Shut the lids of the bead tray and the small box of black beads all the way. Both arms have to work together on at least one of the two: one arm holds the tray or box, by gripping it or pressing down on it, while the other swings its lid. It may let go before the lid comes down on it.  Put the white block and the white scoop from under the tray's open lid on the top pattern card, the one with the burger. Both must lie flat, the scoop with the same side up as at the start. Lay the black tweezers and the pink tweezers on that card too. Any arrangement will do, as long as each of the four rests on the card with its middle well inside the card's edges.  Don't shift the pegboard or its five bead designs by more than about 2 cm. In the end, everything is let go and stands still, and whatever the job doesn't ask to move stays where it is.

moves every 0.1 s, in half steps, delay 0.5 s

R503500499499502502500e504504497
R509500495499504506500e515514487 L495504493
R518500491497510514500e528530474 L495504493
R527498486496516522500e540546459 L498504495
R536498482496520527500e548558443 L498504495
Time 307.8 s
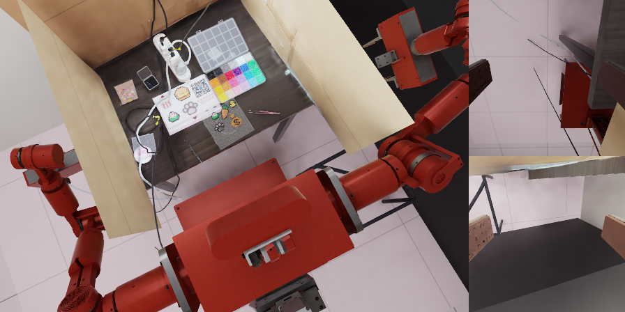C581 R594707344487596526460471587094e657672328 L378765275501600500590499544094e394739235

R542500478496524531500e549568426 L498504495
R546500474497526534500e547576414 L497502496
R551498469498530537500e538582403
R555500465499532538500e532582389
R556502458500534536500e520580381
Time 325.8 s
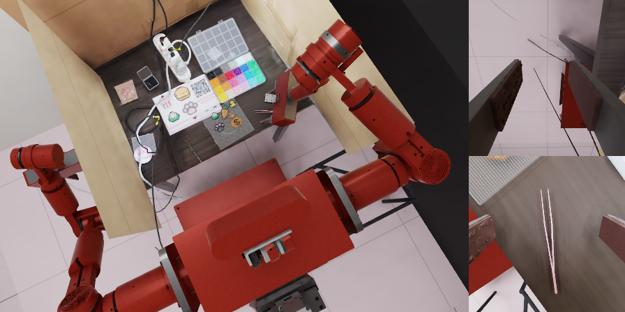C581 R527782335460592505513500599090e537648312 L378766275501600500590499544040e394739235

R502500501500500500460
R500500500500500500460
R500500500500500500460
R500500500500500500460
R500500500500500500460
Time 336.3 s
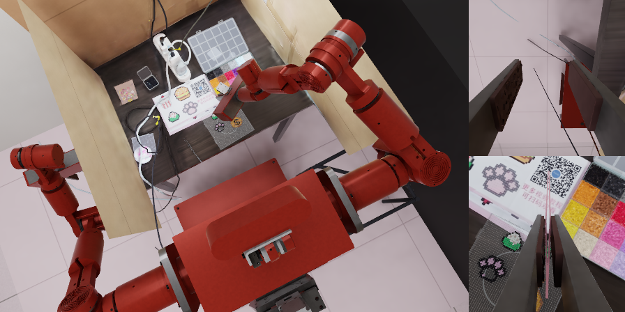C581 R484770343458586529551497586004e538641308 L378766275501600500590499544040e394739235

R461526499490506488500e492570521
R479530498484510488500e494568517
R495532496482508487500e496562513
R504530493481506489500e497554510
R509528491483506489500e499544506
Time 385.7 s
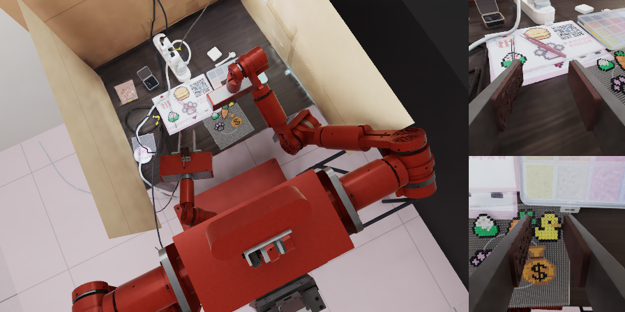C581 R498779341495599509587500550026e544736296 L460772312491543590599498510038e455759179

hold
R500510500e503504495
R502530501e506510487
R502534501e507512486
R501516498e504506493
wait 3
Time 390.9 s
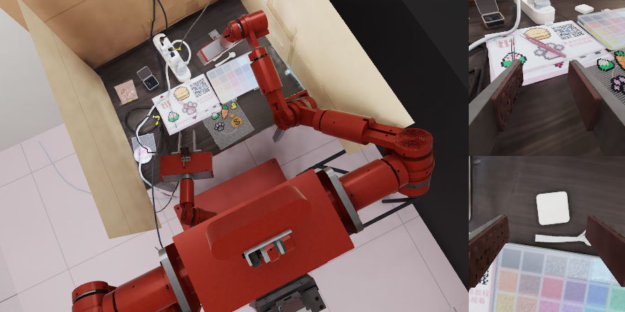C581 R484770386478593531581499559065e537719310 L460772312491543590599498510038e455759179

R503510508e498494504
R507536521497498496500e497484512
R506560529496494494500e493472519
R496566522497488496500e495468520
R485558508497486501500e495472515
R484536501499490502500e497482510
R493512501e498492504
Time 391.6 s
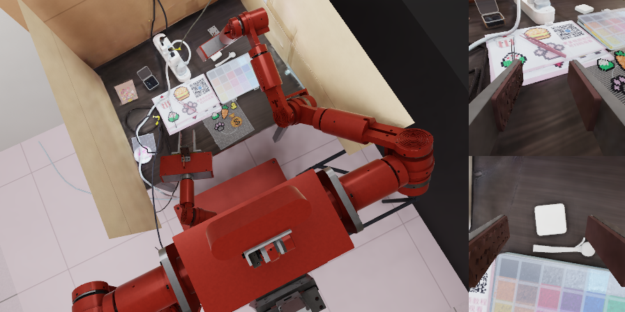C581 R483772389478592531580500560065e537716311 L460772312491543590599498510038e455759179

hold
hold
hold
hold
R500500500500500500468
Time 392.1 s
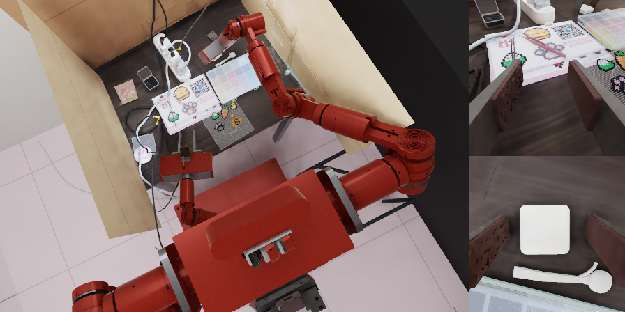C581 R482785392477593527575499567065e536711315 L460772312491543590599498510038e455759179

R501500498500500500468
R500500500500500500484
R500500500500500500493
R498498499500500500493
R501500498500500500493
R502500501
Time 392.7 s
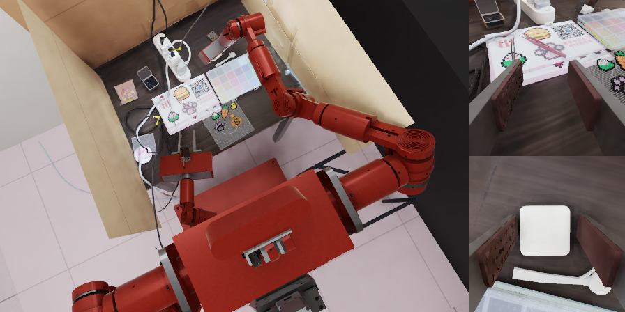C581 R482785392477593527575499567046e536710315 L460772312491543590599498510038e455759179

hold
hold
hold
hold
R494474499e499488506
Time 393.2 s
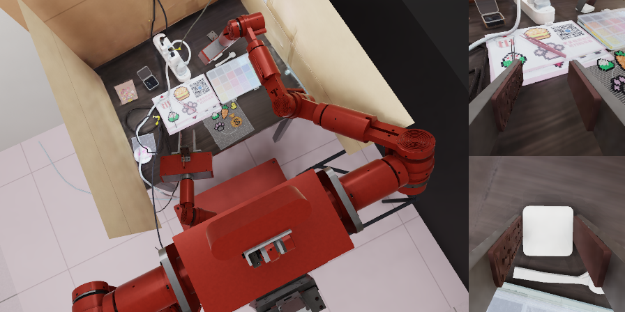C581 R482785393477593528575499567041e536710315 L460772312491543590599498510038e455759179

R485428499e494470508
R485422499e493466510
R493460501e497480505
R498492499
hold
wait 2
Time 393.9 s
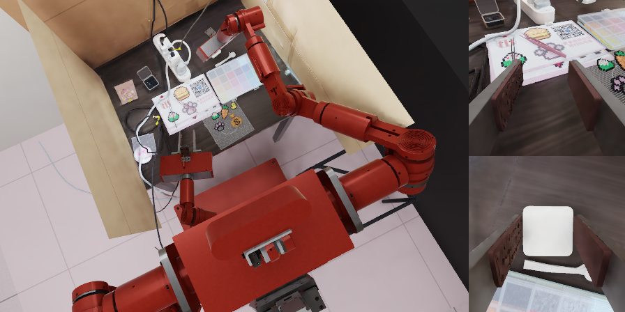C581 R480776392477593527574499567041e535708316 L460772312491543590599498510038e455759179

R501502498e503500504
R505504494499504497490e504510497
R510504485500510496490e504524491
R507504472502510496504e506542478
R500506453502510496500e510552471
R491504436503508499490e512558466
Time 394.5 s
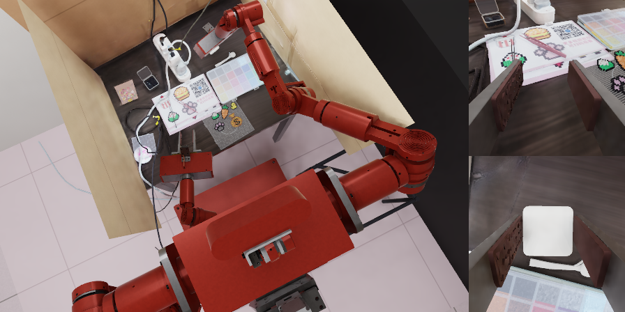C581 R479773392477593527574499567041e535707316 L460772312491543590599498510038e455759179

R480504417503504499490e515560461
R474506398500502500504e517556461
R472506388499498502500e519554460
R474506385498494504490e518548462
R479506392498492504490e518540467
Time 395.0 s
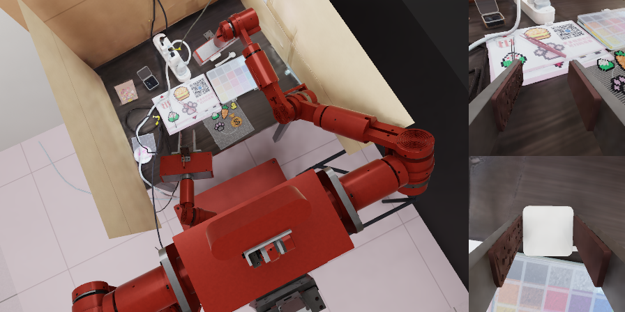C581 R481774385482594530580496560041e537716312 L460772312491543590599498510038e455759179

R487506413497494501504e514528476
R492506447e507514486
R497502479500498500490e504508493
R500500496
R499502497499498502504
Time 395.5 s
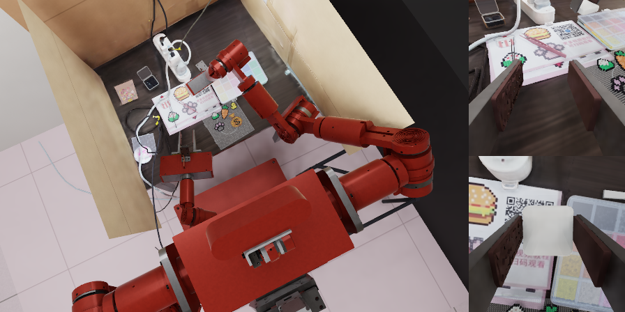C581 R474774357480593530580498560041e541729302 L460772312491543590599498510038e455759179

hold
R499500497500500500490
hold
R499518497500498500504e503506495
R497552492e509518482
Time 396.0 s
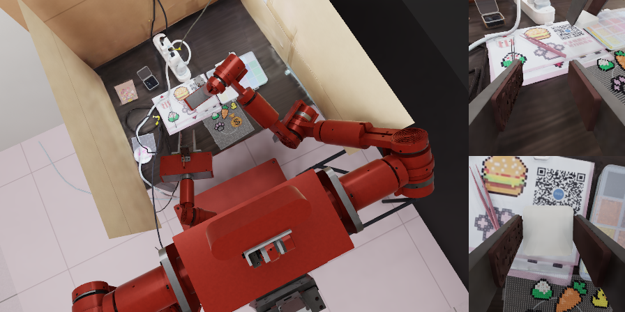C581 R472775348479593529579499561041e543732299 L460772312491543590599498510038e455759179

R498558490498500499490e509520478
R501530494e503510488
R501506498500500500504
hold
R500500500500500500490
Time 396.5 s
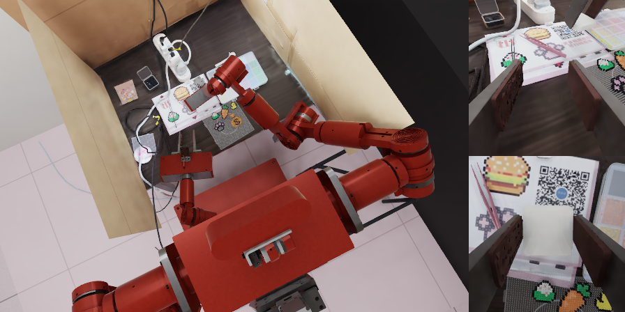C581 R472778347478593529579500562041e543733299 L460772312491543590599498510038e455759179

hold
R500500500500500500504
R500500500500500500516
R500500500500500500516
R500500500500500500506
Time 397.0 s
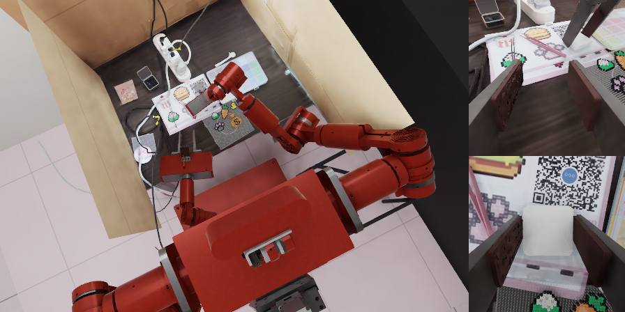C581 R472784346479594528578499562041e544736296 L460772312491543590599498510038e455759179

hold
hold
hold
hold
hold
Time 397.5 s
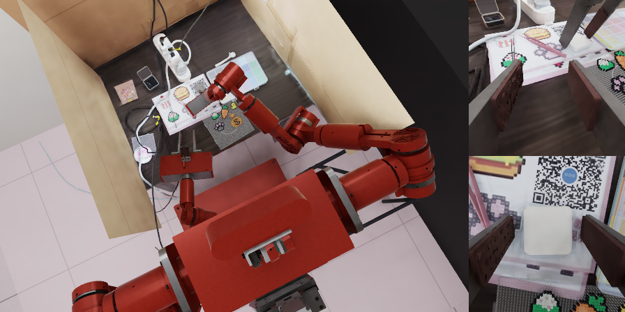C581 R472784346479594528578499562056e544735297 L460772312491543590599498510038e455759179

hold
hold
R500480500e497494505
R500442500e491482518
R499436502e490480520
R499468502e496490509
R500494500
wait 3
R500500500500500500538
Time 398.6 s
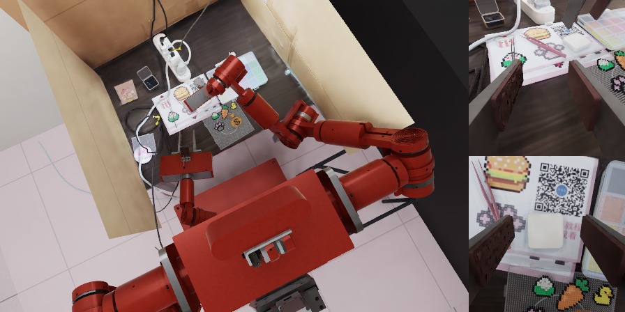C581 R472774347479593528578499562056e543732299 L460772312491543590599498510038e455759179

R500500500500500500538
R500500500500500500521
hold
hold
hold
hold
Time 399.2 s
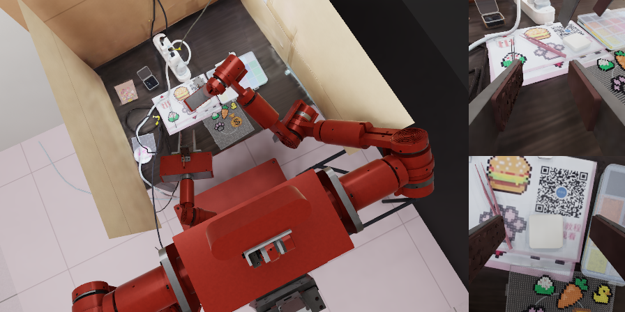C581 R472774347478593529578499562082e543732300 L460772312491543590599498510038e455759179

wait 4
R502500510500502500500e499498502
R510498538501506498500e496490509
R520496572501508498500e489480517
R530494597502512496500e486472524
R541496607500514496500e483462530
R548496608497512496500e483456534
R550500598495508496500e483452534
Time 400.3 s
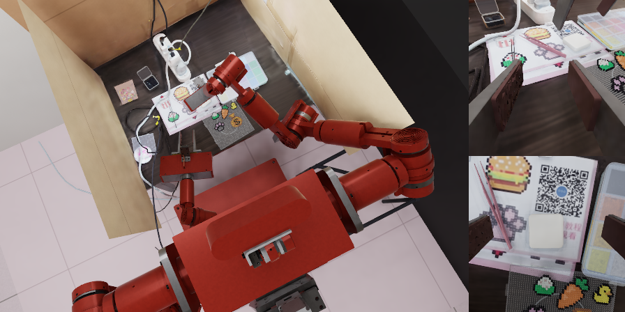C581 R472774348479594528579499561094e542731300 L460772312491543590599498510038e455759179

R545502582493504496500e483448534
R537504565492502498500e486448533
R526504546492500498500e490454526
R516506530493498501500e493460523
R508502520495496502500e496472513
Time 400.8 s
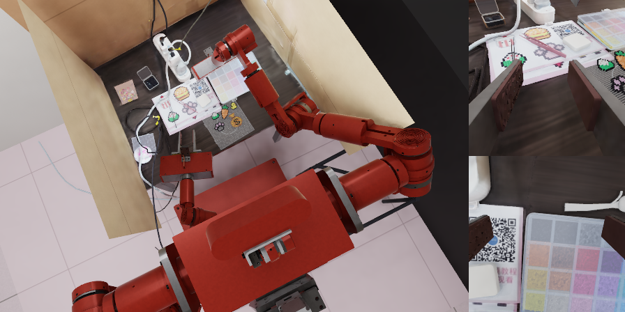C581 R483774374486595529585496553094e538723307 L460772312491543590599498510038e455759179

R505502509e497482510
R501498503e499494502
hold
hold
hold
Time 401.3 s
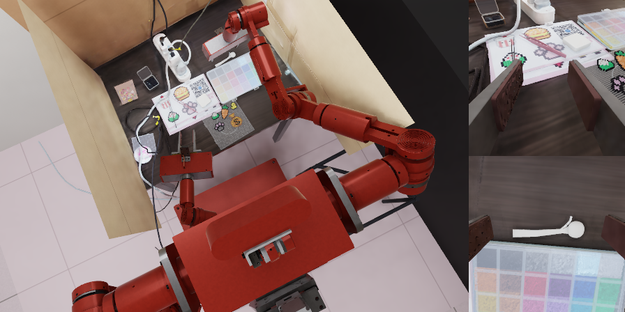C581 R491776388487597523585499553094e536711314 L460772312491543590599498510038e455759179

hold
R504524500496498498500e500496504
R509562491492496494500e500486509
R503566484491494496500e498486508
R500532491e499494502
R501506498
R500500500
hold
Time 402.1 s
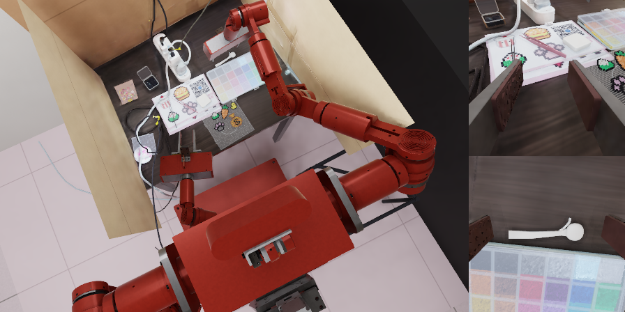C581 R491779388488597520584499555094e535708316 L460772312491543590599498510038e455759179

hold
R500500500500500500489
R500500500500500500489
R500500500500500500495
R499498502500500500495
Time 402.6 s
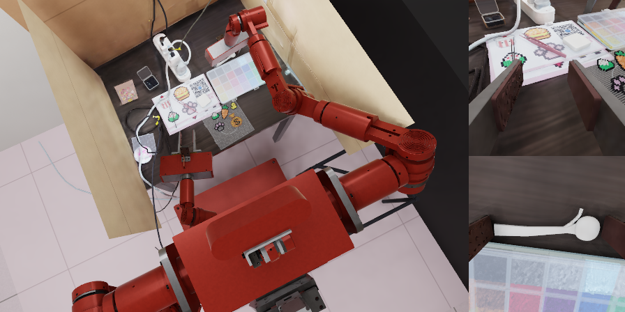C581 R492786387489598517582500557094e535707317 L460772312491543590599498510038e455759179

R500500500500500500495
R500500500502500501505
hold
hold
hold
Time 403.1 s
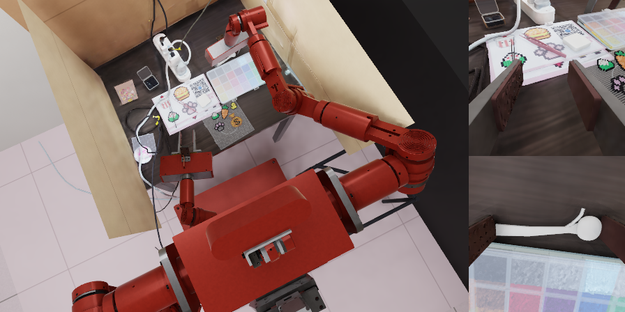C581 R492786387489598517582500557088e535707317 L460772312491543590599498510038e455759179

hold
hold
R499486502e502502501
R492452503505502503500e501510494
R480428495509502504500e499518484
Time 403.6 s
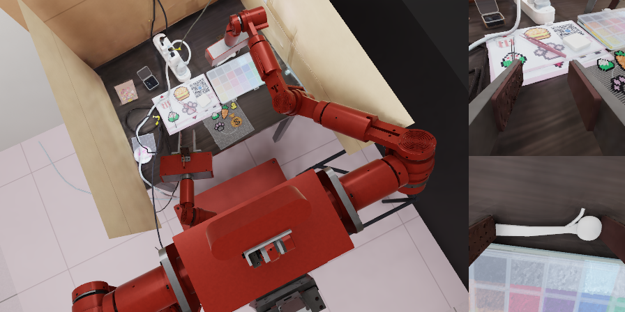C581 R492786387489598517583500556088e535708316 L460772312491543590599498510038e455759179

R479440492507498504500e501514489
R486474493e500506496
R499496497
hold
hold
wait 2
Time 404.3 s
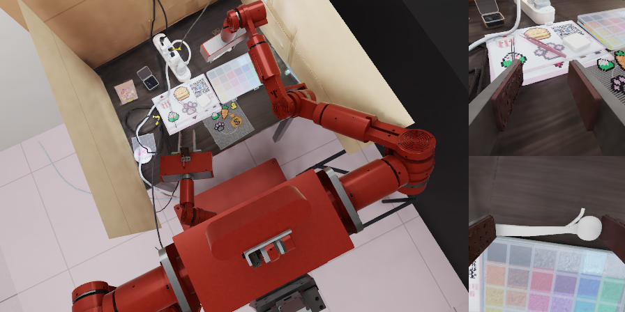C581 R488773386486597522582499557088e535710315 L460772312491543590599498510038e455759179

R490498497e500500500
R470490488501500503500e498498499
R450482475504500506500e498500495
R433482460504500506500e498500495
R427486444502500505500e499496497
R431494435501502503500e499494497
R443504430500504500500e500492500
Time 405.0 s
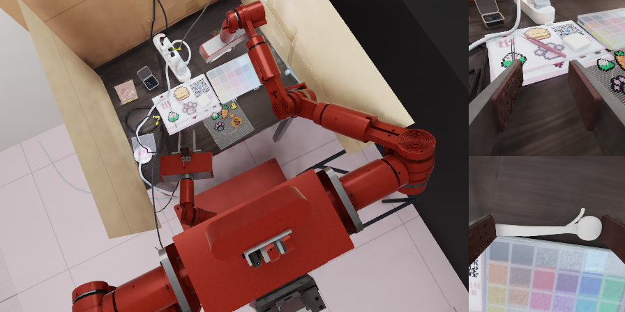C581 R487773385486597522582499557088e535710314 L460772312491543590599498510038e455759179

R457512432498504499500e500494500
R473520438498504495500e500494500
R485522448498506495500e500494500
R496522462500506496500e503500499
R499514479e502500501
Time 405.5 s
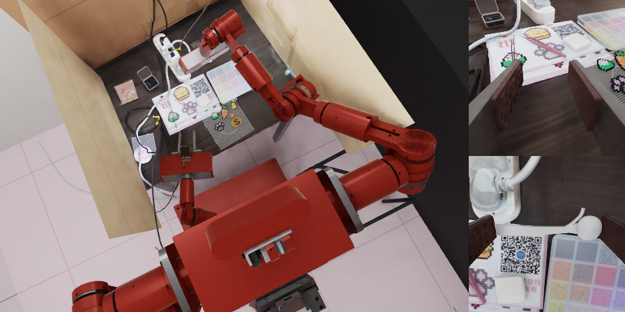C581 R469770371482595524584502555088e535710314 L460772312491543590599498510038e455759179

R501504494e500498500
hold
hold
hold
hold
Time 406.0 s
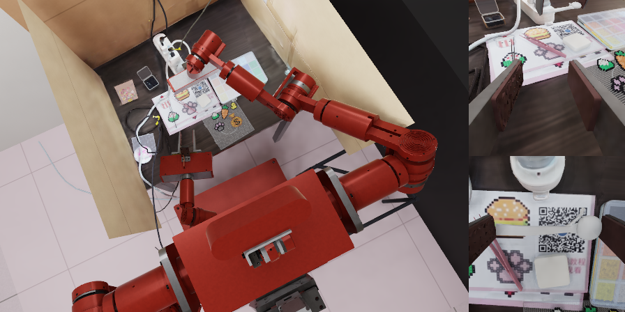C581 R464775357486596523586500551088e536709314 L460772312491543590599498510038e455759179

R495518496e497492501
R492552494498500499500e496486503
R495556496e495486502
R498524499e497494501
R500504500
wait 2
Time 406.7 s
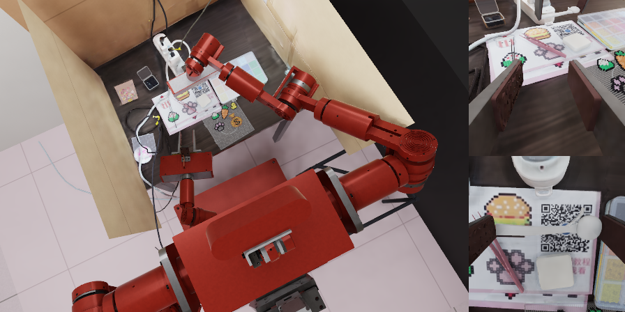C581 R463779356486596523586500551088e536709314 L460772312491543590599498510038e455759179

hold
R500500500500500500514
R500500500500500500506
hold
hold
hold
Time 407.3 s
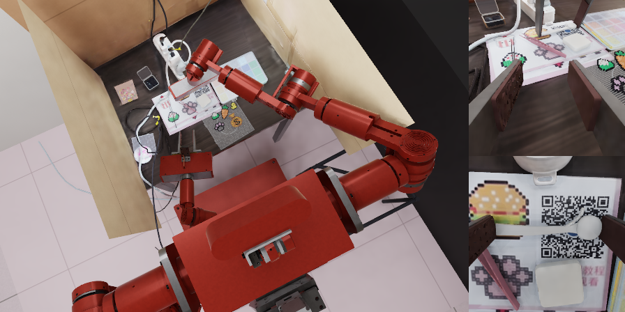C581 R463785355487597522586500551088e536708314 L460772312491543590599498510038e455759179

hold
hold
hold
hold
hold
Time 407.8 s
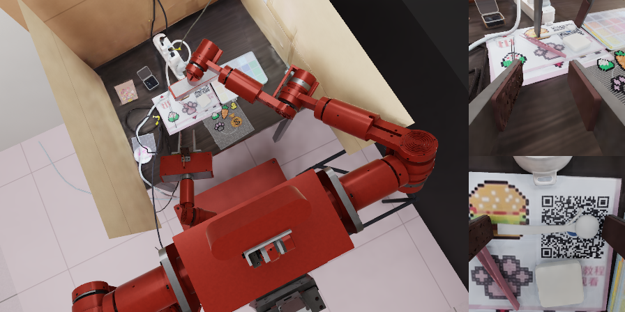C581 R463785355487597522586500551094e536708314 L460772312491543590599498510038e455759179

R497480501e496492500
R499444502e496490500
R500438500e496492500
R501470498e498496499
R500494500
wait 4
R496498498500498500500e498498499
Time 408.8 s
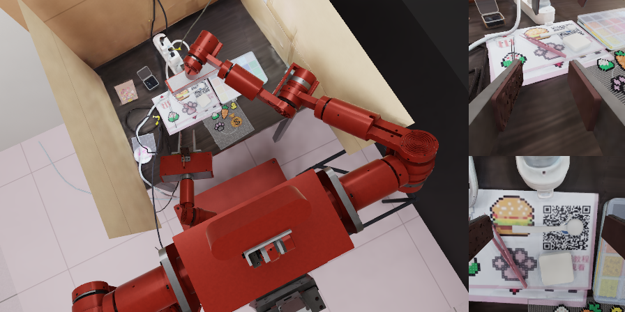C581 R463774356487596523586500550094e535707315 L460772312491543590599498510038e455759179

R486496493498488504500e498500499
R471492486496478507500e501502498
R460486482497470512500e498502499
R453480482497462514500e501504498
R448476479498458517500e498502499
R445472480499458520500e498502499
R445468484501460521500e498500499
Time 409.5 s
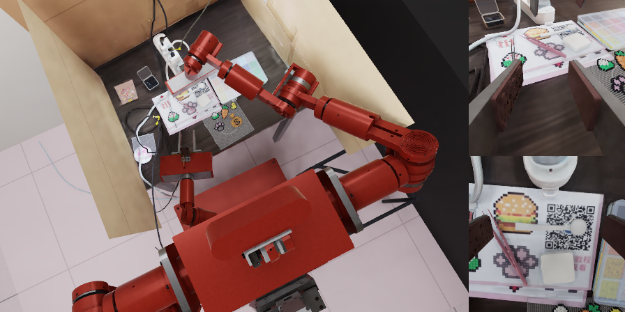C581 R461774355484596521583501556094e535707315 L460772312491543590599498510038e455759179

R448464488505462522500e498502499
R456464490508466520500e501506498
R465470494507474517500e500502500
R475476497505482513500e500502500
R485486499503488508500e498500499
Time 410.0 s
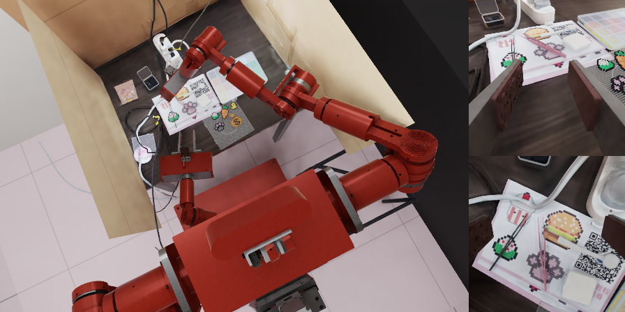C581 R447768350464593510555512583094e535707314 L460772312491543590599498510038e455759179

R494494499e498498499
hold
hold
hold
hold
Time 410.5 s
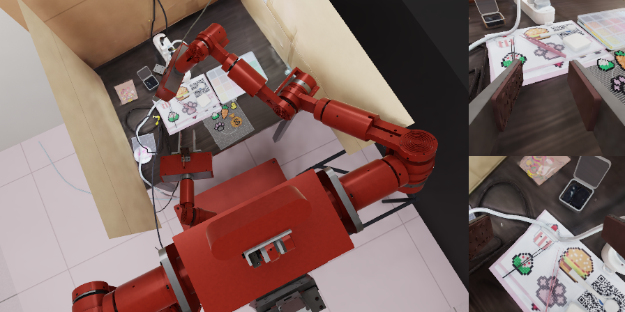C581 R438760348448585504529514595094e535708314 L460772312491543590599498510038e455759179

R497502501502498501500e500500500
R488504501505492503500e500498500
R479506501511486505500e499496502
R472512502516480508500e499496502
R466512506520474510500e498492504
R464514509522472511500e498488504
R464516514525472512500e498490504
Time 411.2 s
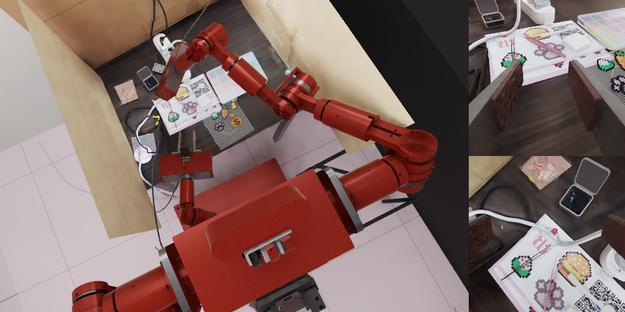C581 R437760349447584503526513596094e535708314 L460772312491543590599498510038e455759179

R468518516529472510500e501492503
R473518518531476509500e500490504
R480514523531480509500e502500501
R484518523528480507500e497492501
R490516524525484503500e496486500
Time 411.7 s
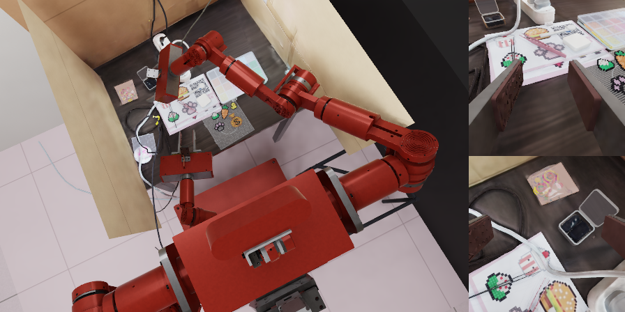C581 R428763350439579505503496600094e535706315 L460772312491543590599498510038e455759179

R495514520521490502500e497490501
R498510517517492502500e499494502
R501506512511496501500e500498500
R499502506e498500499
hold
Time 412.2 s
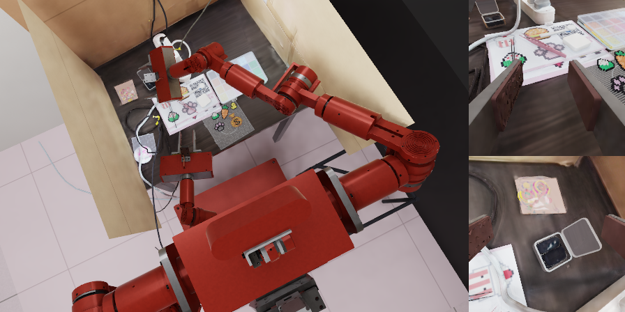C581 R422768355432572512483468593094e535703316 L460772312491543590599498510038e455759179

hold
hold
hold
hold
R496510507500504504500e501510498
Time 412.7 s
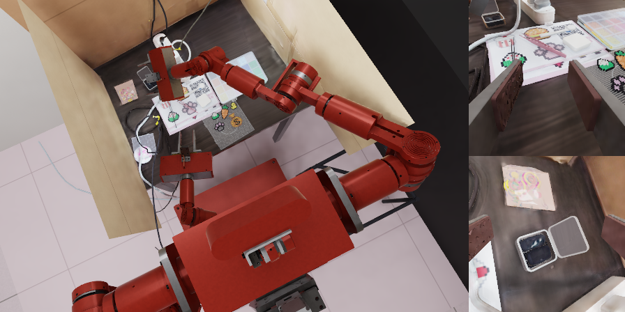C581 R422770359430570517479458588094e535702317 L460772312491543590599498510038e455759179

R492534521505514513500e505536489
R494552530508524520500e510560480
R500544522506520514500e507550481
R504522506502508505500e503522490
R500504500
hold
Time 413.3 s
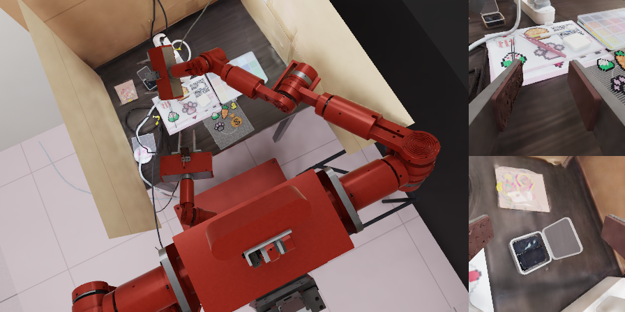C581 R421771361428567520483455588094e535702316 L460772312491543590599498510038e455759179

hold
hold
hold
R500500500498500499477
R500500500498500499477
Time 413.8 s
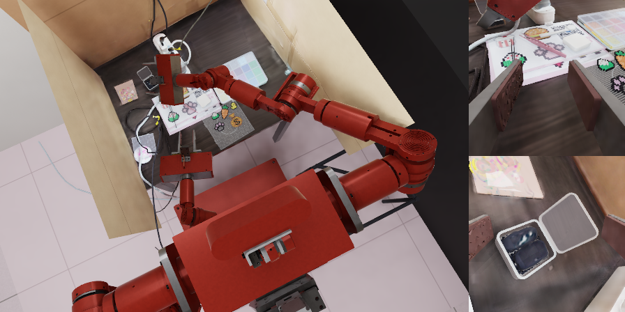C581 R421778364426560530496452588094e536710313 L460772312491543590599498510038e455759179

R501502498500500500490
hold
hold
hold
hold
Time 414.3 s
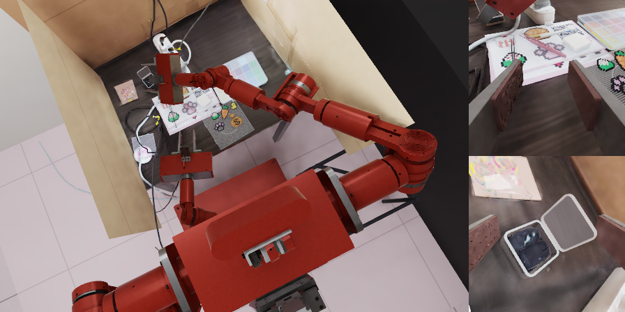C581 R420777364426560530496452588078e536710313 L460772312491543590599498510038e455759179

hold
hold
hold
R495490496501498498500e498498499
R489470486500490496500e498500499
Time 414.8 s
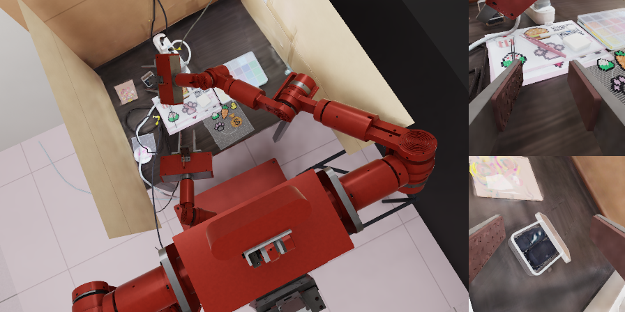C581 R420778364426560530496452588072e536710313 L460772312491543590599498510038e455759179

R490454480502486492500e501504498
R503450486503490488500e502508496
R514454498507494486500e502508496
R515472505505498489500e499502497
R508494502e498500499
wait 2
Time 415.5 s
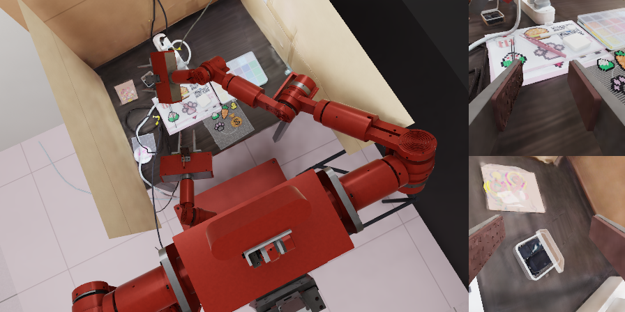C581 R419771361427563525488452587072e536711313 L460772312491543590599498510038e455759179

hold
hold
R498498508501504503500e500498500
R493498528505510507500e499498502
R491496547512514512500e497494501
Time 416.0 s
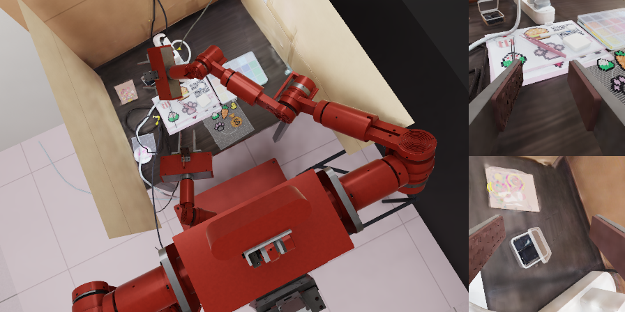C581 R421766361430567526483450585072e536712313 L460772312491543590599498510038e455759179

R488490552513516515500e499496502
R491490547510514516500e497494501
R496494527508508511500e501502498
R498496508503504504500e500502500
hold
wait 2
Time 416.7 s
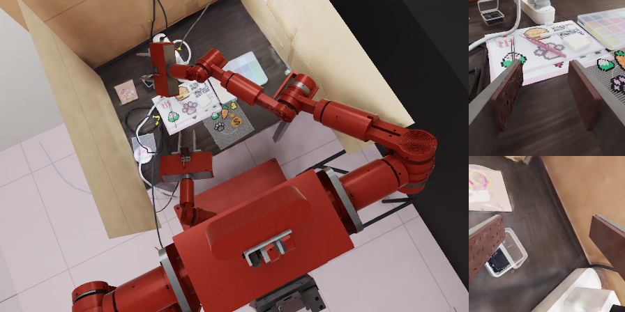C581 R419765371428558538498444582072e536711313 L460772312491543590599498510038e455759179

hold
R504522495501498498500e501508498
R514562480501498494500e505518494
R517570475502498492500e506520492
R508534488e502510496
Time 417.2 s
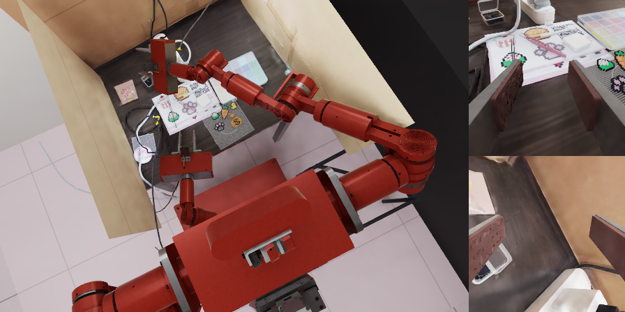C581 R419763373427554542502441581072e536711313 L460772312491543590599498510038e455759179

R503506499
hold
hold
hold
hold
hold
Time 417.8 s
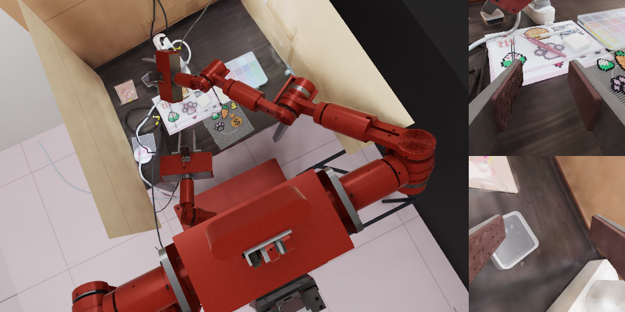C581 R421775370429557541499441581072e536714312 L460772312491543590599498510038e455759179

hold
R498492499498498499500e499496502
R496470498498494495500e496492503
R497444496498492490500e496488503
R502432496499492488500e496486505
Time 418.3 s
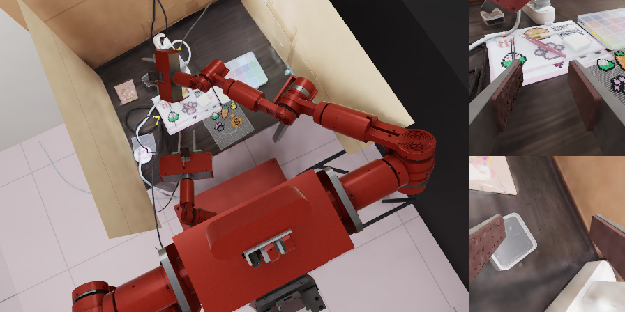C581 R421774370428557541499441580072e536713312 L460772312491543590599498510038e455759179

R506436496502492487500e496486505
R506460496502496492500e498492504
R503482499e500498500
R500496500
hold
hold
